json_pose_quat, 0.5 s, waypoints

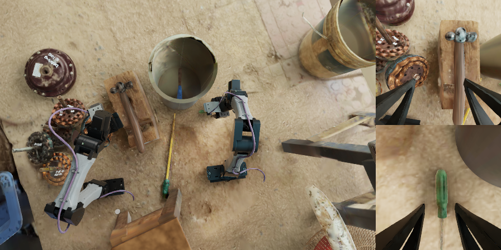R 315 -281 16, -6 53 -85, 100 7 -3, 52. L 313 201 226, 46 4 -89, 23 -97 8, 89. Camera 194 -124 1305, 5 -2 -100, -13 -99 1
{"right": {"position": [0.315, -0.281, 0.016], "rotation": [0.213, -0.659, -0.699, -0.177], "gripper": 0.052}, "left": {"position": [0.313, 0.201, 0.226], "rotation": [0.011, 0.964, 0.123, 0.235], "gripper": 0.089}}

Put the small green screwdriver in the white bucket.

{"right": {"position": [0.320, -0.282, 0.016], "rotation": [0.206, -0.658, -0.701, -0.182]}, "left": {"rotation": [0.011, 0.964, 0.122, 0.236], "gripper": 0.090}}
